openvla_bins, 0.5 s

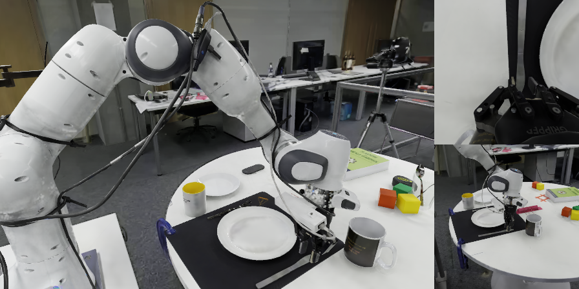R 250 300 737, -8 95 30, -48 -30 83, 34. Camera 577, -4 -93 -37

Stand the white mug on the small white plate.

124 70 106 129 128 126 100
